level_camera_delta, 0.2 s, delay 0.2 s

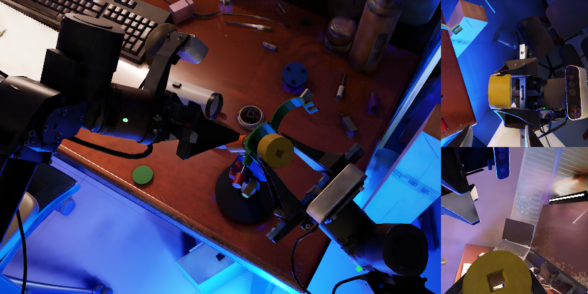R 57 551 293, -69 -40 61, 71 -21 67, 42. L -13 496 293, 87 49 8, 42 -64 -65, 39. Camera 879, -3 88 48, 100 3 0

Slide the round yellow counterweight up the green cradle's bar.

R489482501503501502458 L500500500500500500501
